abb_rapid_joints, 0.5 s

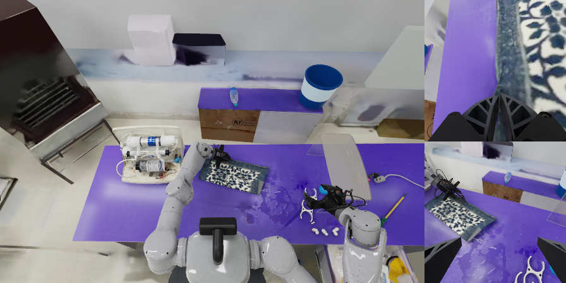R joints 5 50 22 -124 67 48 55, 255 -424 356, 76 28 -58, 36 -93 2, 89. L joints 23 -92 -31 -17 0 -20 -60, 588 -76 28, 11 -72 -69, -90 21 -37, 9. Camera -88 0 1276, 55 3 -84, 2 -100 -2
T_ROB_R: MoveAbsJ [5.5,50.3,22.0,-123.8,67.3,48.3,55.1], vmax, fine, tool0;
T_ROB_R: g_MoveTo 89.4;
T_ROB_L: MoveAbsJ [23.2,-92.2,-31.0,-17.3,0.2,-20.2,-59.7], vmax, fine, tool0;
T_ROB_L: g_MoveTo 9.2;

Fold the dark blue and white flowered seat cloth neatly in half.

T_ROB_L: MoveAbsJ [22.9,-92.7,-32.4,-16.3,1.5,-20.6,-59.8], vmax, fine, tool0;
T_ROB_L: g_MoveTo 0.0;
